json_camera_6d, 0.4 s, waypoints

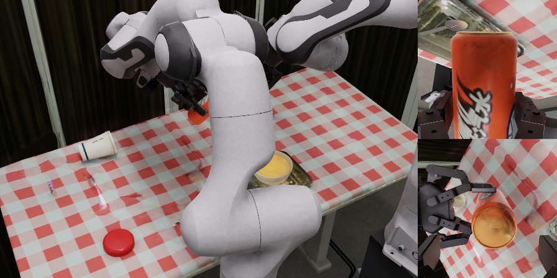R 77 -159 1386, -61 47 63, 73 64 23, 85. L -11 -95 1473, 73 65 23, 30 -60 74, 51. Camera 1059, 0 -78 -63
{"right": {"position": [0.077, -0.159, 1.386], "rotation": [0.299, -0.603, 0.740, 0.731, 0.643, 0.228], "gripper": 0.085}, "left": {"position": [-0.011, -0.095, 1.473], "rotation": [-0.616, 0.473, 0.630, 0.298, -0.600, 0.742], "gripper": 0.051}}

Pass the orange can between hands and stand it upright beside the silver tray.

{"right": {"position": [0.041, -0.124, 1.428], "rotation": [0.299, -0.601, 0.741, 0.732, 0.642, 0.226], "gripper": 0.085}, "left": {"position": [-0.011, -0.095, 1.473], "rotation": [-0.615, 0.474, 0.631, 0.299, -0.600, 0.742], "gripper": 0.011}}
